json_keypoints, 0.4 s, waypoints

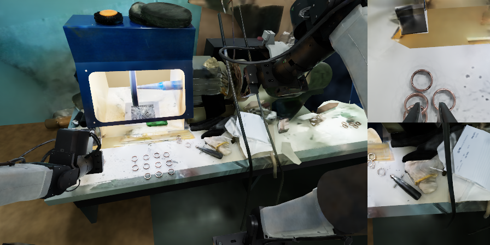R 277 -288 323, 48 2 -88, 1 -100 -1, 98. L 310 203 53, 71 2 -70, 2 -100 -1, 14. Camera -84 -3 569, 72 -17 -68, -16 -98 8
{"right": {"points": [219.3, -290.0, 428.1, 275.9, -229.0, 323.4, 277.5, -347.2, 322.1]}, "left": {"points": [224.0, 200.5, 136.9, 310.1, 186.1, 52.9, 309.4, 220.0, 53.2]}}

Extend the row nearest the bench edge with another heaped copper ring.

{"right": {"points": [219.1, -290.0, 428.0, 275.9, -229.0, 323.4, 277.5, -347.2, 322.1]}, "left": {"points": [220.8, 202.6, 131.8, 305.7, 188.2, 46.6, 305.1, 221.5, 46.9]}}
